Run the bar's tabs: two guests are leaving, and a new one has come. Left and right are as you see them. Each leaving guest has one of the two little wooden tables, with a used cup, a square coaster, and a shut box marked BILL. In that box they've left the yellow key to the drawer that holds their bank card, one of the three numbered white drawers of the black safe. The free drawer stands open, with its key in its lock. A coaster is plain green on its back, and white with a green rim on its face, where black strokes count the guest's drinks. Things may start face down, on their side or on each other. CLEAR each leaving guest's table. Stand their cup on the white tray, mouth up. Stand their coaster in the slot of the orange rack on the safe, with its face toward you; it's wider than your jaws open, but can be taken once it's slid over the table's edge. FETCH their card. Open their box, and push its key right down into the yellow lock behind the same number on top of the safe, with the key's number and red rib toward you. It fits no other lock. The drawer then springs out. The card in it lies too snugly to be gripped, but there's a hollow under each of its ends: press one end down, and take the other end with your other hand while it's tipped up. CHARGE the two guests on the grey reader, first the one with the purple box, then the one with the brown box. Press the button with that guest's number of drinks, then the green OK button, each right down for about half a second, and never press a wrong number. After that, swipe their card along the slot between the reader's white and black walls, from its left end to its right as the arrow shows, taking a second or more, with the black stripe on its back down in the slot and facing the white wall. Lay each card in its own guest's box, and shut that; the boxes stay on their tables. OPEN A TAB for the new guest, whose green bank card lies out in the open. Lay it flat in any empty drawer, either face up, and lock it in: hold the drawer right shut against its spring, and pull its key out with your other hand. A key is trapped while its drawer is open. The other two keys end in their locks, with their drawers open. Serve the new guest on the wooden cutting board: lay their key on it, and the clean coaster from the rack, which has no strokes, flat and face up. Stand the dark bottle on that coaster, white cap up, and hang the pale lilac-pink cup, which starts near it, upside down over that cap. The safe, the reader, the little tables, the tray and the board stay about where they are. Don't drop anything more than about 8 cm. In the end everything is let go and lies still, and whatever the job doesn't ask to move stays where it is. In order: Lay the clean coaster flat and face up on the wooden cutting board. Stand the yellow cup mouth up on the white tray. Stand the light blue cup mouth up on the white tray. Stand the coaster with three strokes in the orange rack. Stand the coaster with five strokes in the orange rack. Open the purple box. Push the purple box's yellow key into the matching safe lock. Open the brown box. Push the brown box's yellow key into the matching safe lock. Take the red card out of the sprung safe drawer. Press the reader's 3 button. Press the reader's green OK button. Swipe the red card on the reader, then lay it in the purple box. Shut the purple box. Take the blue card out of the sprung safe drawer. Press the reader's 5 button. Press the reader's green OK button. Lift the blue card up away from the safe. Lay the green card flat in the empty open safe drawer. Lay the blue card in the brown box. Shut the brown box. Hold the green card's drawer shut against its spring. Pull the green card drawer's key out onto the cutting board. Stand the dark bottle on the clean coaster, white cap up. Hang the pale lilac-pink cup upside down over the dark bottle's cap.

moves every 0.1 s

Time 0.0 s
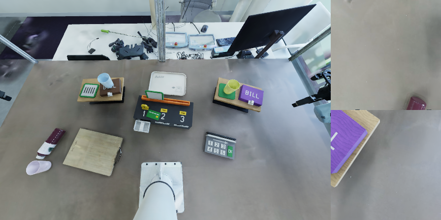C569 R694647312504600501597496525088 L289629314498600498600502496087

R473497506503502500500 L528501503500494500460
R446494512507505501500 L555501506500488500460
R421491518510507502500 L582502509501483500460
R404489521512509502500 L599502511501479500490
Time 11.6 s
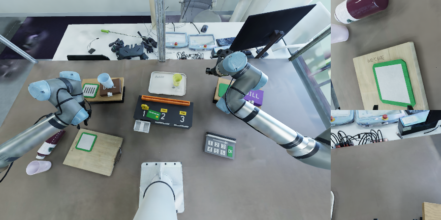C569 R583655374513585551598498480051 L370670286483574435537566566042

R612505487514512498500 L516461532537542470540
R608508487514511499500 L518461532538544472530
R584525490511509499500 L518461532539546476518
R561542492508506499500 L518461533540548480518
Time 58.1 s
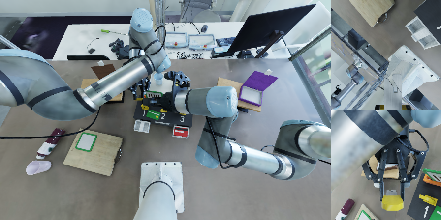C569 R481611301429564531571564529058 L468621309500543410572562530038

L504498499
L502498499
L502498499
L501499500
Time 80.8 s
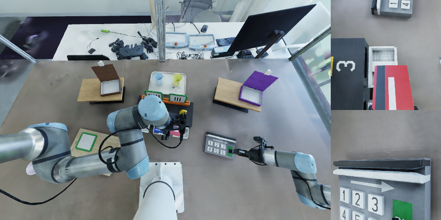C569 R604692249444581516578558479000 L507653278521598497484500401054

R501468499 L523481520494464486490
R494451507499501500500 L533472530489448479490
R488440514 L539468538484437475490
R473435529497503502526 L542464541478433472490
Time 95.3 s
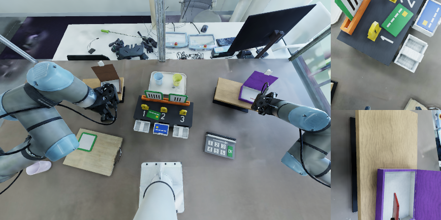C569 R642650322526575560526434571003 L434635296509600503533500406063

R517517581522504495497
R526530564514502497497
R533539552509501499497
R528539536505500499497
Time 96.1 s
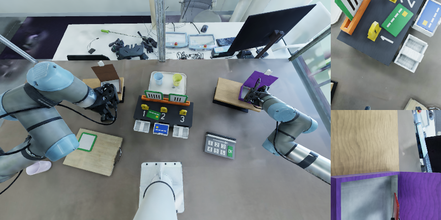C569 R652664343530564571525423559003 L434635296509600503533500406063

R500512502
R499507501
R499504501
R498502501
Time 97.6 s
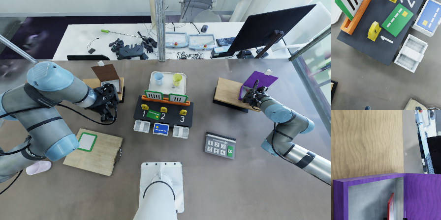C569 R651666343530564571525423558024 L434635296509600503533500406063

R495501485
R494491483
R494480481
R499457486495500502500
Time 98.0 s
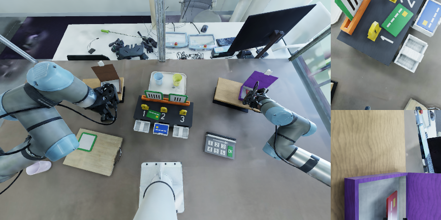C569 R649665340530564571525423559024 L434635296509600503533500406063

R505437491491500504500
R519424506479500509476
R532418518468500513476
R541423533464500515476
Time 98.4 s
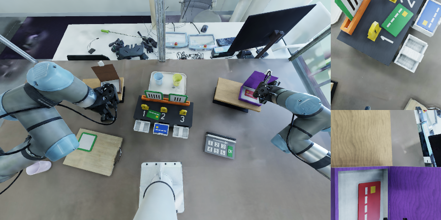C569 R653649340527575560530434569017 L434635296509600503533500406063

R545428544464500517490
R546445562473499514490
R546462576482500510500
R538487572490500507500
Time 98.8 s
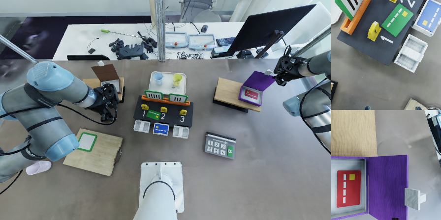C569 R663636351518590540535456583000 L434635296509600503533500406063

R532507564495500504500
R520523541
R511533521
R501528499
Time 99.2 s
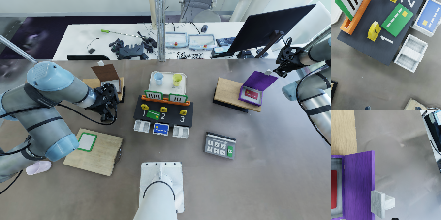C569 R669639364515592536537461584000 L434635296509600503533500406063

R493520483
R488512471
R485506464
R481503455
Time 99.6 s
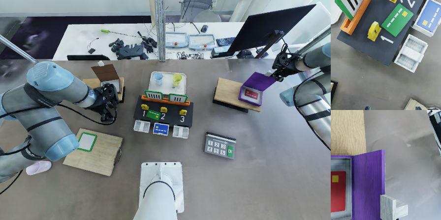C569 R667642360515592536537461584000 L434635296509600503533500406063

R479503447
R477508443
R476514440
R477524442
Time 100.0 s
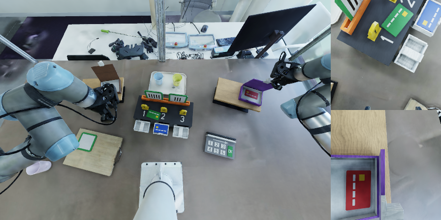C569 R661644346515592536537461584000 L434635296509600503533500406063

R477532444
R480541451
R482548457
R487549467
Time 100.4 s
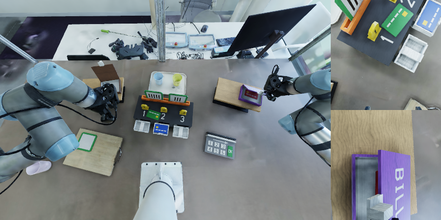C569 R657652335515592536537461584000 L434635296509600503533500406063

R490549475
R494540484
R497533489
R499524494
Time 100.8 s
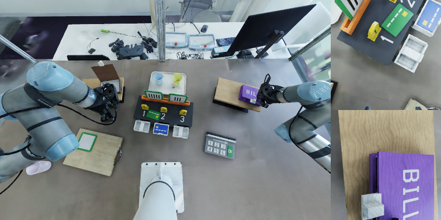C569 R654662329515592536537461584000 L434635296509600503533500406063

R500518496
R501512498
R502508499
R502505499
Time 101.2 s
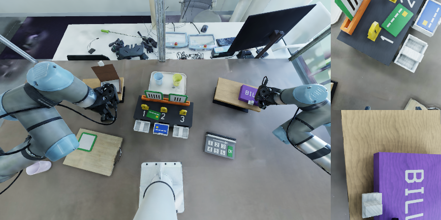C569 R654666329515592536537461584000 L434635296509600503533500406063

R502503499
R502503499
R502503499
R502503499
R502503499
R502484499 L524505490500510498500
R502465498 L547510480500519496500
R482459491499505503500 L570515470500528494500
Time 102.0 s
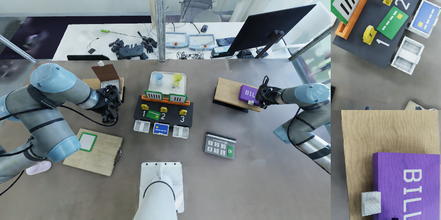C569 R653663329515592536537461584000 L439636295510599503527500404063

R463458485499509508500 L584519463500534492500
R439468475499514513500 L587524464501534491500
R420477468498519517500 L586529466501533491500
R408484463497522519500 L576537475501527493500
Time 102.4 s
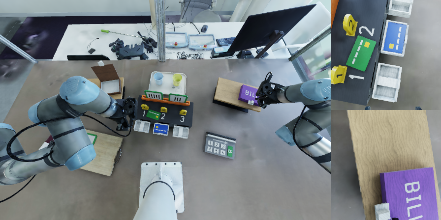C569 R641655324510594534549466580000 L459641286517599499500499400063

R401488460496524520500 L566544483501521494500
R397490459495525520500 L553552493501514496500
R395491458494525520500 L543558501501509498500
R394492458493525520500 L531552505500505499500
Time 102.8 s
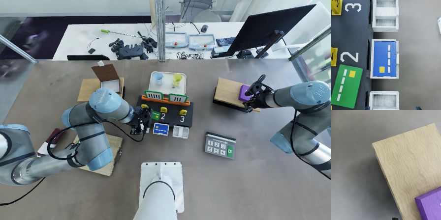C569 R617652315501596529569478569000 L472653284521598497486500401063

R394492458492525520500 L523544506
R394492458492525519500 L515530504
R394492458491526519500 L509518503
R394492457490526519500 L505510501
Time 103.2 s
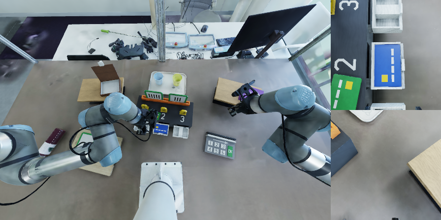C569 R591650305490597524584495554000 L476661285521598497485500401063

R394492458490526518500 L503505500
R394492458489526518500 L502502500
R394491458488526517500
R394491458487525517500
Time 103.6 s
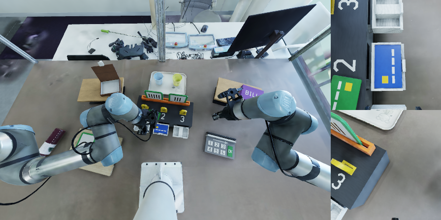C569 R565648295480596519593512534000 L477662285521598497484500401063

R394491458486525517500
R394491458486525516500
R394491458485525516500
R397495460485525515500
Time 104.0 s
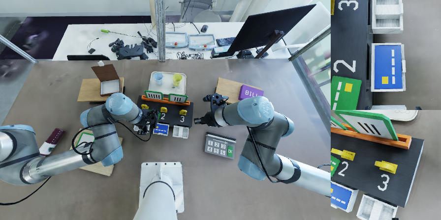C569 R543646286471595513595527515000 L477662285521598497484500401063

R399497462485524514500
R409508470486520512500
R419518478488517509500
R434534491491512507500
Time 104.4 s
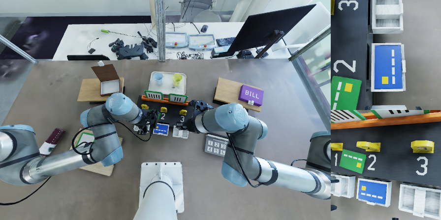C569 R520646278463592508592538494000 L477662285521598497484500401063

R446547502494508504500
R457557510497504502500
R464563516
R473556516
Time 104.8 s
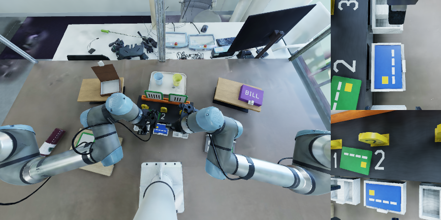C569 R506659279460592506591540486000 L477662285521598497484500401063

R479548514
R486533510
R492521506
R495512503
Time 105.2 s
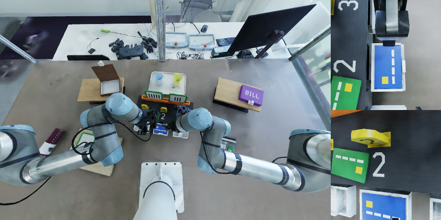C569 R502668282460592506591540486000 L477662285521598497484500401063

R498506502
R499503501
R499502500
hold
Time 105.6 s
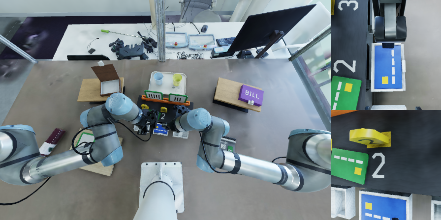C569 R502669282460592506591540486000 L477662285521598497484500401063

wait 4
R499506501 L505503500
R498512501 L510507500
R497517501 L514510500
R496521501 L519512499
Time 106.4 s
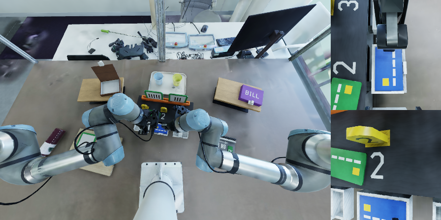C569 R501672282460592506590540486000 L479663285521598497484500401063

R497519501 L520512498
R498517500 L521513498
R499513500 L520513498
R499511500 L518514498
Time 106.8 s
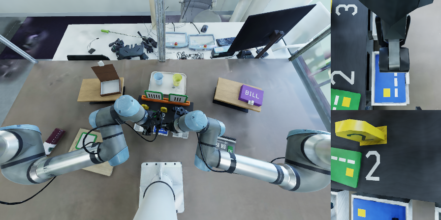C569 R501676282460592506590540486000 L483666285521598497484500401063

R499508500 L515516499
R500505500 L512517499
R500503500 L510518499
R501502500 L508519499
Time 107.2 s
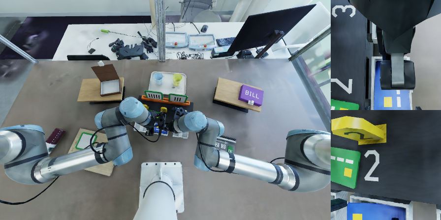C569 R500677282460591506590541486000 L486670285521598497484500401063

R501502500 L507518498
R501502500 L506518498
R501502500 L504513498
L503509499
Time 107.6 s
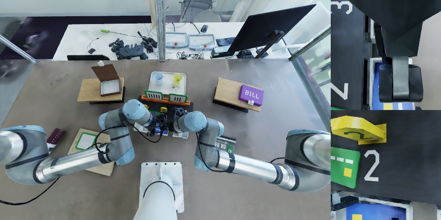C569 R500677282460591506590541486000 L487674285521598497484500401063

L502505499
L502502499
L502501500500500500460
L502501500500500500460
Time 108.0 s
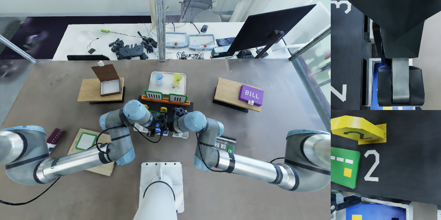C569 R500677282460591506590541486000 L487675285521598497484500401063

L502501500500500500460
hold
L501500499500500500460
L501500499500500500460
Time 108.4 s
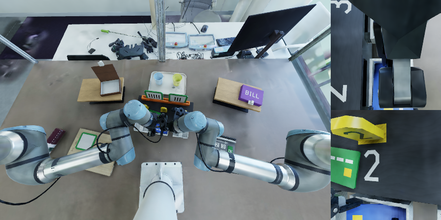C569 R500677282460591506590541486000 L487675285521598497484500401054

L501500499500500500460
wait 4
R506490499
R511480499
R516470498
R519462498
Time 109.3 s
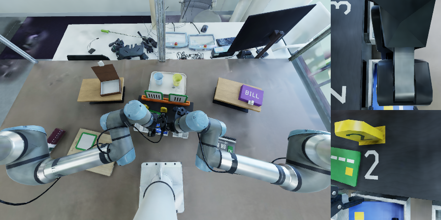C569 R502675282460592506590540486000 L488675285521598497484500401054

R532456492 L494494501
R546451486 L489488502
R562452479500501501500 L485482503
R575454473 L480478504
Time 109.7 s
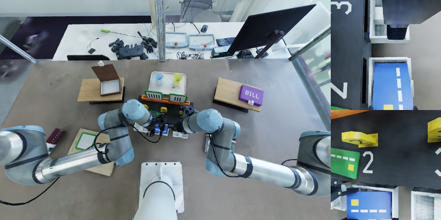C569 R512663279460591506590540486000 L486673285521598497484500401054

R586467469501502503500 L478469501
R592479465501503504500 L476460499
R596490463502503506500 L475452496
R599498461502503507500 L475447493
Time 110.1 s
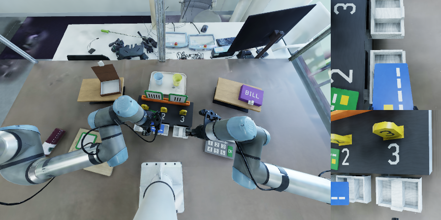C569 R530658272458591508589542485000 L482666284521598497484500401054

R600503460502504507500 L479453493
R601505460501504507500 L482460494
R601506460501504507500 L488473496
R602506460501504508500 L492483498
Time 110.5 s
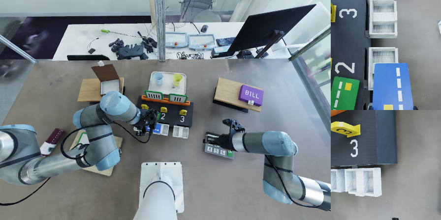C569 R557660261453587511586548482000 L477654283521598497484500401054

R602506460501504508500 L495491500
R603508460501504508500 L497496501
R599510461501504507500 L498498501
R595512461501504507500 L498499501
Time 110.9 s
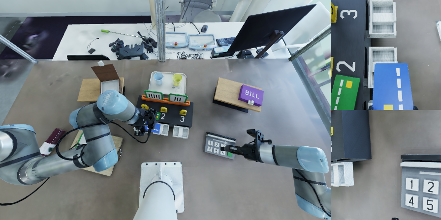C569 R581663251447584513582554480000 L476653283521598497484500401054

R573523462501503505500
R553534464501502504500
R533535470
R518533476
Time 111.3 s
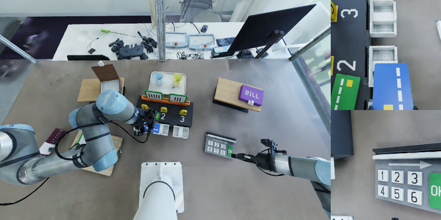C569 R594668243445582515579557479000 L476652283521598497484500401054

R510524484
R505515490
R501508495
R500504497
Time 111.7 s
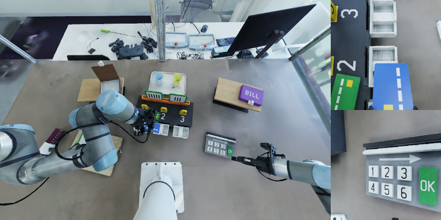C569 R597674239444582515579558479000 L476652283521598497484500401054

hold
hold
hold
hold
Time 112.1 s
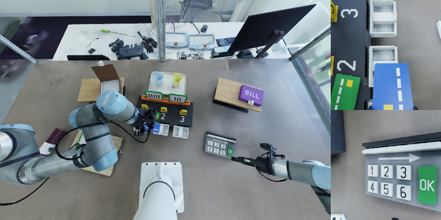C569 R597675239444582515579558479000 L476653283521598497484500401054

hold
R490508508
R480516515
R470525523
R464530528
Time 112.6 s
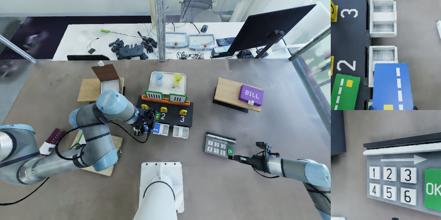C569 R593678241444582515579558479000 L476653283521598497484500401054

R462533530
R461534530
R470531523
R480529517
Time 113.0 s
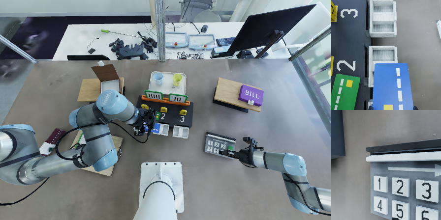C569 R585685247444581515579558479000 L476653283521598497484500401054

R489523510
R495519506
R498515503
R499512502
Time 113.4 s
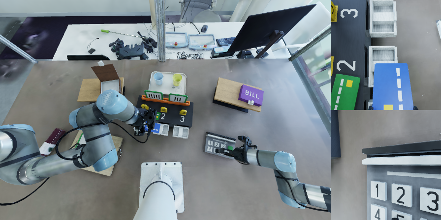C569 R582690250444582515579558479000 L476653283521598497484500401054

R500508501
R500505501
R501503501
R501502501
